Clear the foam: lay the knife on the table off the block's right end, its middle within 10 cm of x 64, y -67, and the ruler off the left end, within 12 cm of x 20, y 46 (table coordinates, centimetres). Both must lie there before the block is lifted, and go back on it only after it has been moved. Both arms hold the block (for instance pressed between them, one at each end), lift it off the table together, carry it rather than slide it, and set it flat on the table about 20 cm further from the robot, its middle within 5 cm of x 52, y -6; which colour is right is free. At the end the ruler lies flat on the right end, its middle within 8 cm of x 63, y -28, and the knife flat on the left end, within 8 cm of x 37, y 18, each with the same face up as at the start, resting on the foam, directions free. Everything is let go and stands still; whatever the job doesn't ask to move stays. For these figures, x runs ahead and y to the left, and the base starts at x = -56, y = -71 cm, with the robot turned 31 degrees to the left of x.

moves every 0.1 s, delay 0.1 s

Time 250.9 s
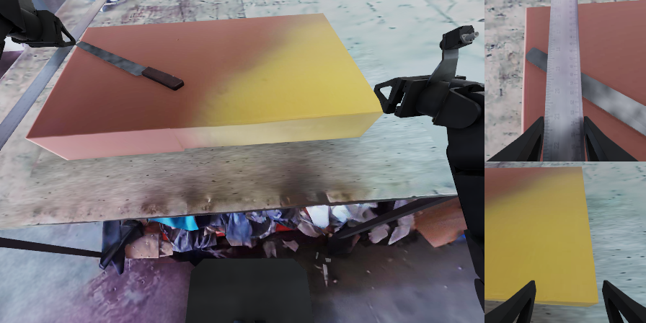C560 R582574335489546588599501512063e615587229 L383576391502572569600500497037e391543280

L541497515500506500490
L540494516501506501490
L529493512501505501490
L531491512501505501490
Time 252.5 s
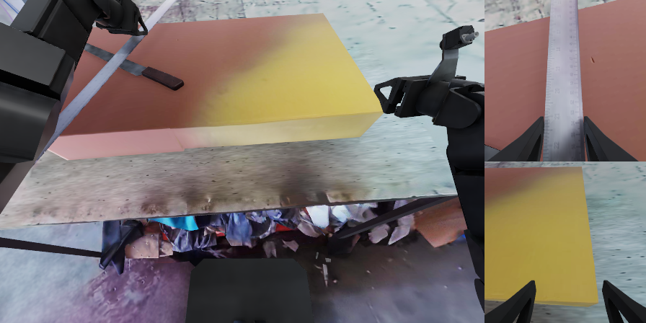C560 R582574335489546588599501512063e615587229 L431576403519573566597498475037e410546294

L534491506501506502490
L542491507501507502490
L535491506501506502490
L536490505501506502490
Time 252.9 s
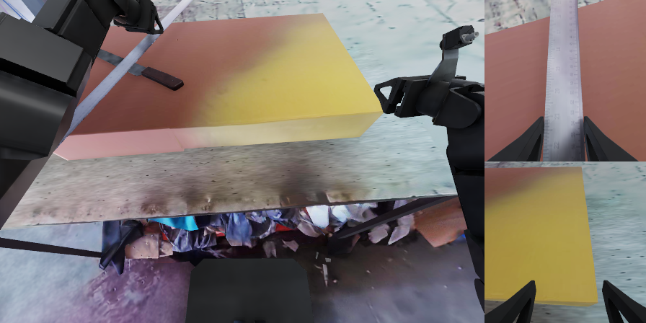C560 R582574335489546588599501512063e615587229 L442576405523573565595498469037e415546297

L535490505501505502490
L543490505501507502490
L537489504502506502490
L536490503502506502490e518499508
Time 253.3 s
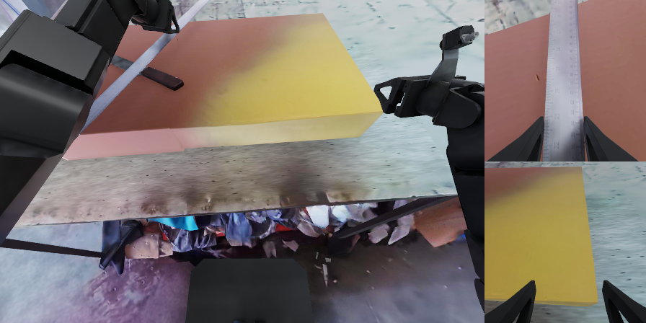C560 R582574335489546588599501512063e615587229 L454576405527573563593498464037e420546299

L535492502501506502490
L545494501500507498490
L535493502501505498490
L531494501501504499490
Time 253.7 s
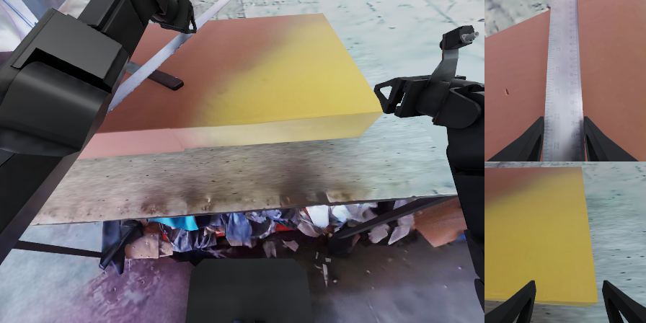C560 R582574335489546588599501512063e615587229 L467576405529573561590500457037e426547301

L532496500501504500490
L541497498500506500490
L536497498500506501490
L535499497500505501490
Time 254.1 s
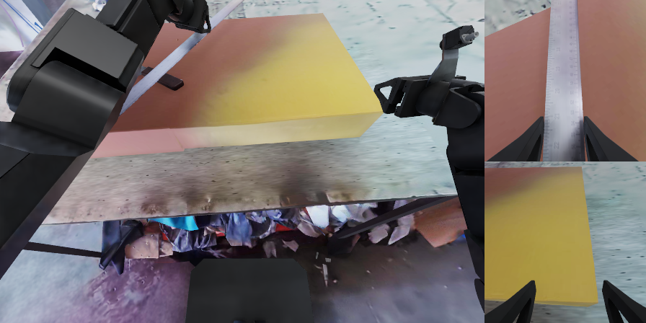C560 R582574335489546588599501512063e615587229 L478576404534572560588498453037e431548303

L533501496500505502490
L541503494500506502490
L534503495500505502490
L535504493500505502490
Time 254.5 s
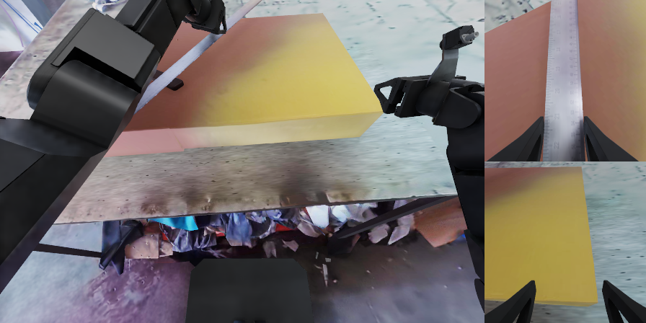C560 R582574335489546588599501512063e615587229 L489576402537572558586497448037e437548304

L534507492500505503490
L542509490500507502490
L536506491500507502490
L535508491500506502490
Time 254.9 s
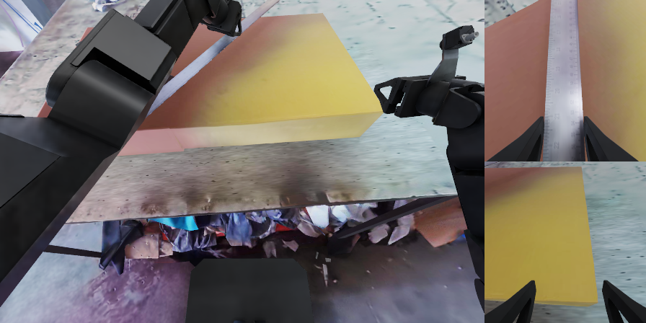C560 R582574335489546588599501512063e615587229 L500577400540572556583498444037e443549305

L534510491500505502490
L540513489499506502490
L533511490499505502490
L532513490499505503490
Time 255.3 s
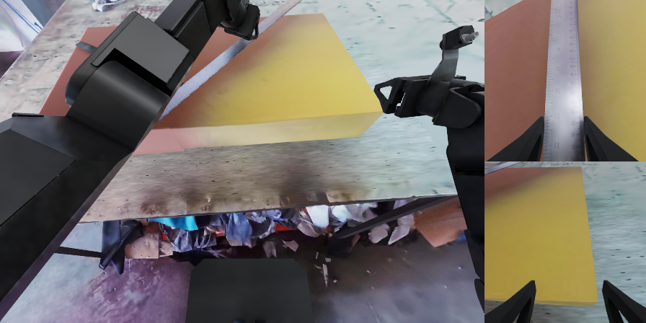C560 R582574335489546588599501512063e615587229 L512578397544572554579498439037e449549305

L530515491499505503490
L532515490499506502490
L526518492499505502490
L516521495499502503490
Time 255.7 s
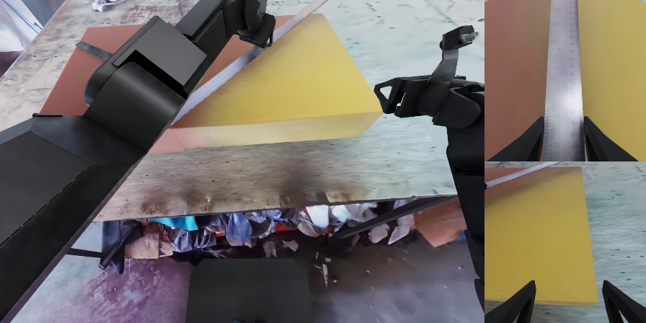C560 R582574335489546588599501512063e615587229 L521582395547571552576498435037e454549305

L507523496499501503490
L503523496499501503490
L503518497
L504517497499501503490
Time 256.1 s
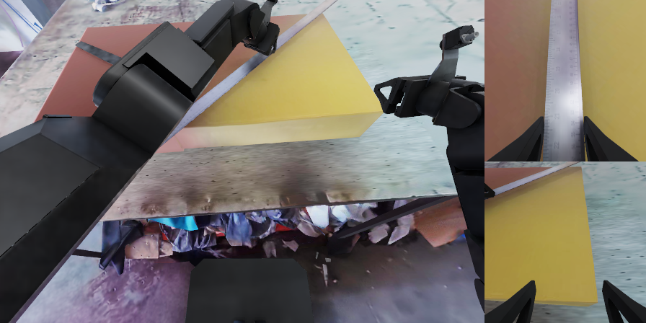C560 R582574335489546588599501512063e615587229 L521588395546572553577498436037e456550305

L506515496499501502490
L507513495499502502490
L507513495499502503490
L506514496500502503490
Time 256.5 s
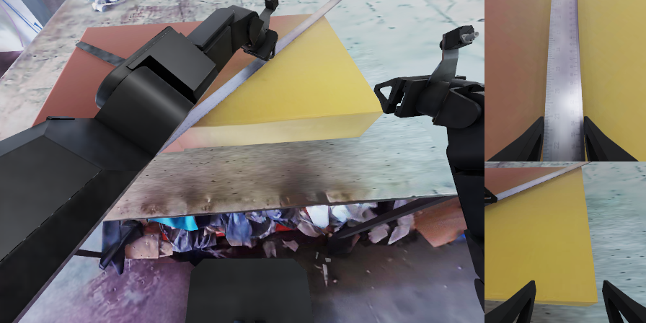C560 R582574335489546588599501512063e615587229 L521591395545572552577498436037e457551305

L506511496
L505509496499502502528
L505507496499502502527
L505506496499501503520
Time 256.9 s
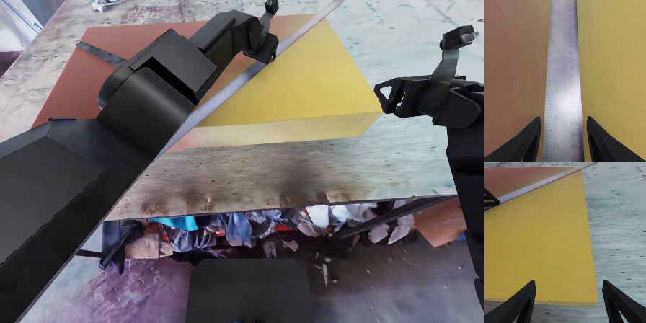C560 R582574335489546588599501512063e615587229 L522592395546571553576498435060e457551305

L504505497
L504506496499501503500
L503504497
L500503499
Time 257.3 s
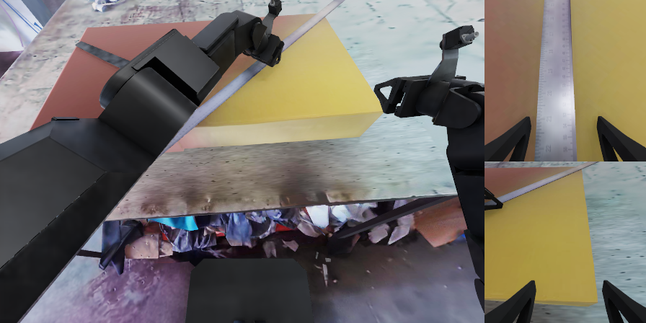C560 R582574335489546588599501512063e615587229 L523593394546572552576499435063e458551305

L499503499
L499503500
L499502500
L499502500
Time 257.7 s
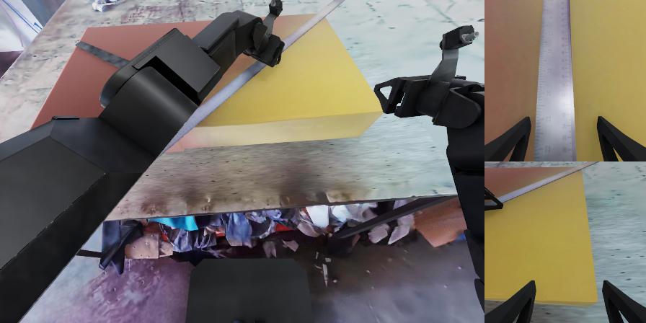C560 R582574335489546588599501512063e615587229 L524593394545573552576500435063e458550305

L499502499
L499502499
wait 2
L499489500
L499478500
L496459497
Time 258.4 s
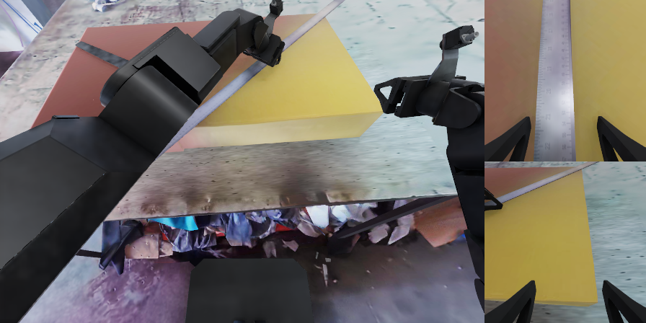C560 R582574335489546588599501512063e615587229 L523593393543576550576500435063e457550305

L494443494503501497500
L487434492505501495500
L480434491504499495500
L486456495504500495500
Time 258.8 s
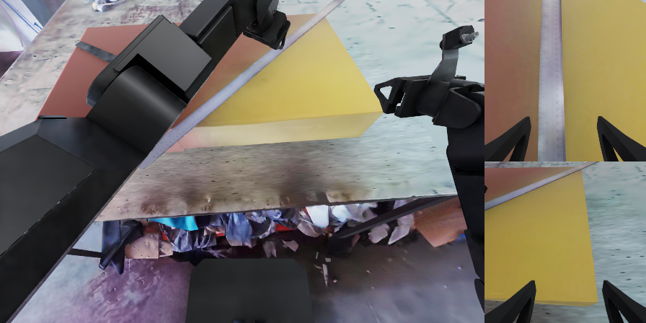C560 R582574335489546588599501512063e615587229 L521573388542576549575501434063e453550305

L495477500504500495500
L495491502501499496500
L494494502501499497500
L494494502501499497500
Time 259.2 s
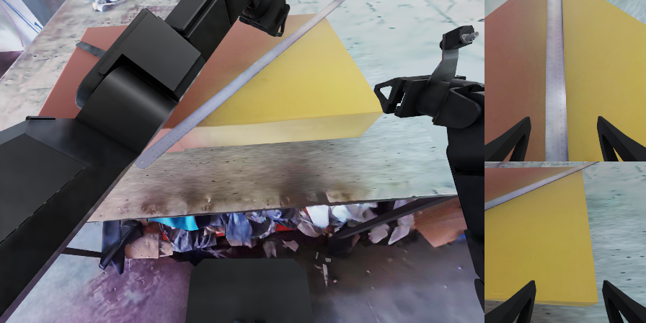C560 R582574335489546588599501512063e615587229 L521569387543575550574502433063e450550305

L494494502501499497500
L494496502500499497500
L494499502
L497500501
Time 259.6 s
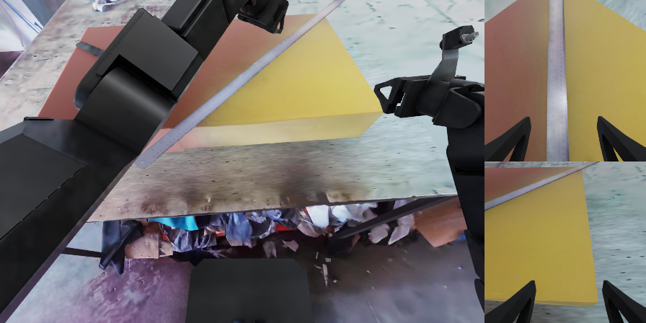C560 R582574335489546588599501512063e615587229 L520567388545573551575500434063e449551305

hold
hold
hold
hold
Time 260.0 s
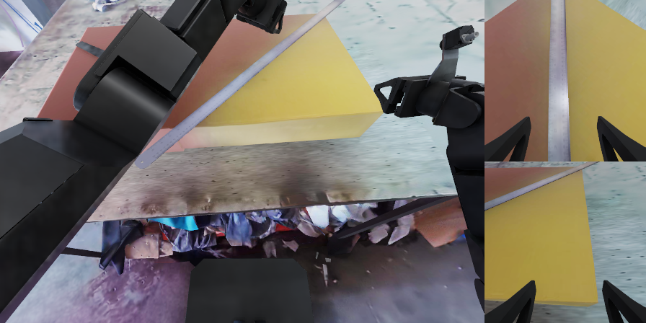C560 R582574335489546588599501512063e615587229 L519568388545573551575500434063e449551304

hold
hold
hold
hold
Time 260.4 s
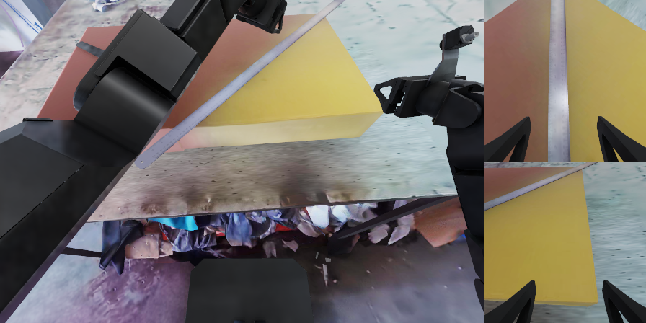C560 R582574335489546588599501512063e615587229 L519568388545573551575500434063e449551304

hold
hold
hold
hold
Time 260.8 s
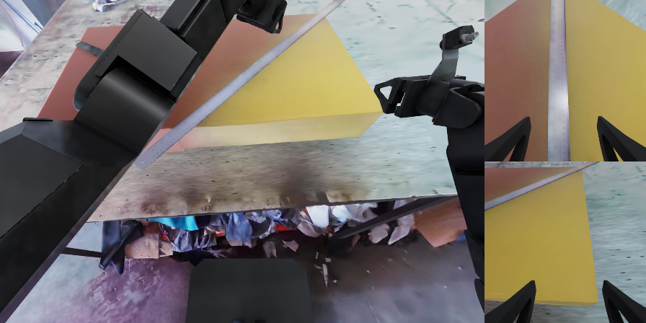C560 R582574335489546588599501512063e615587229 L519568388545573551575500434063e449551304

hold
hold
hold
hold
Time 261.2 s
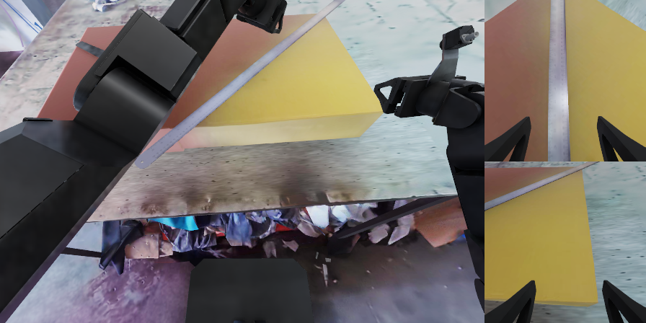C560 R582574335489546588599501512063e615587229 L519568388545573551575500434063e449551304

done
